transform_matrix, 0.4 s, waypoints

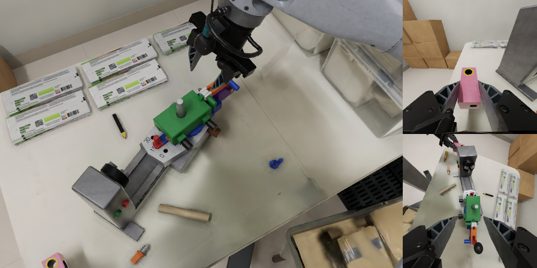R 460 -162 286, 7 39 -92, 95 24 18, 52. L 297 246 70, 88 11 -47, 11 -99 -4, 34. Camera 117 23 809, 41 -21 -89, -47 -89 0
right matrix: -0.288 0.955 0.074 0.460 0.890 0.238 0.388 -0.162 0.352 0.177 -0.919 0.286; gripper: 0.052
left matrix: 0.467 0.107 0.878 0.297 0.011 -0.993 0.115 0.246 0.884 -0.044 -0.465 0.070; gripper: 0.034

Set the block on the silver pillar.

right matrix: -0.287 0.955 0.075 0.460 0.891 0.237 0.388 -0.161 0.352 0.179 -0.919 0.286; gripper: 0.054
left matrix: 0.281 -0.152 0.948 0.272 -0.344 -0.938 -0.049 0.177 0.896 -0.312 -0.316 0.124; gripper: 0.000
